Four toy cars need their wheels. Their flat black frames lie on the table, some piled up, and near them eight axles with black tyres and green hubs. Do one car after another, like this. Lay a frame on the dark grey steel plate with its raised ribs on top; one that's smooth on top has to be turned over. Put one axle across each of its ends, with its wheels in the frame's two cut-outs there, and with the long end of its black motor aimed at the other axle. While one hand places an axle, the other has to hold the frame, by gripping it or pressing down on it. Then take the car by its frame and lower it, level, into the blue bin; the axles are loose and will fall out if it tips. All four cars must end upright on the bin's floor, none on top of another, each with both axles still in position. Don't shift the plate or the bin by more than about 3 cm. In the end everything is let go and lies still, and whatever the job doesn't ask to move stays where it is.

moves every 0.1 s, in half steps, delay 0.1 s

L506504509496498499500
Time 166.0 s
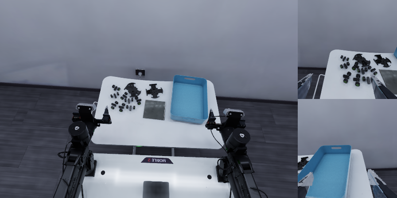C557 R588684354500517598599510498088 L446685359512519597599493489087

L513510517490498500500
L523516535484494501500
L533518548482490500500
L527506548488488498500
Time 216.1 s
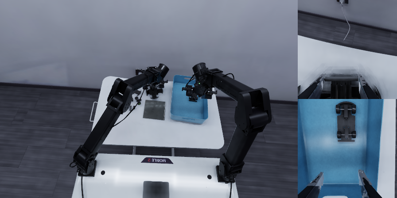C557 R569707388504597524599500485056 L511731424492588546599502513049

R505498497 L510462441505512495490
R504498499 L505478436503512496490
R504498499 L505484436503512496490
R504498499 L508484463503510495490
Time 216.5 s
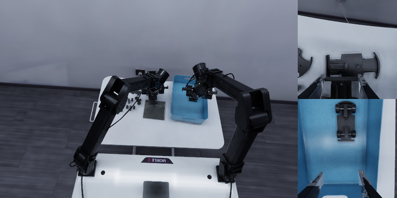C557 R569707387504597524599499485056 L511727410495588547600503506049

R504498499 L508484471503508495490
R504498499 L504486468503508495490
R504496501 L503490466503508496490
R504496501 L509488475503508496490
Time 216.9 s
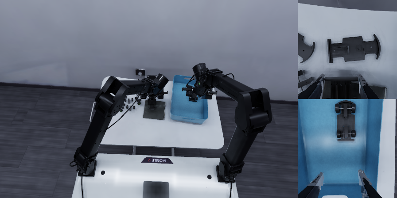C557 R569707387504597524599499485056 L510726402498588548600502501049

R504496501 L508488481503506496490
R504496501 L505490485501504496490
R504496501 L505492487501504496490
R502496500 L505492487501504496490
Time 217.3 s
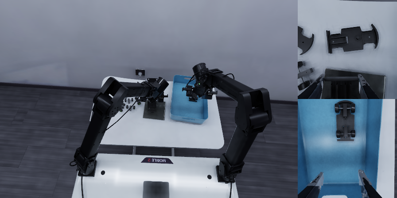C557 R570707387505597524599499485056 L510726398499588548600502499049

L506490491503504496490
L508494491503504495490
L507498493
L507498497
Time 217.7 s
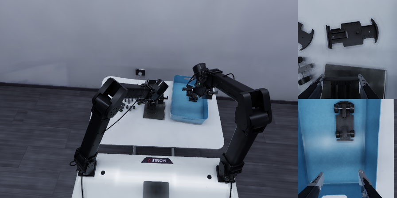C557 R570706387505597524599499484056 L510726395500588548600502497049

L508494502
L505492503
L505492503
L506492501
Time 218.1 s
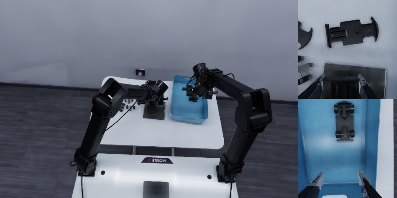C557 R570706387505597524599499484056 L510727395501587549600501497049

L506492501
L505492503
L505492503
L505492503
L505492503
L505492503
L505492503
L505492503
L504494501
L502496500
hold
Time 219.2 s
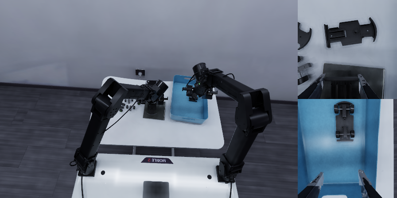C557 R570706387505597524599499484056 L511726395502587549600500496049

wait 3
L502512500496500499490
L502528500493502496490
L500540500491502496490
L499546496488502498490
L496536497492500498490
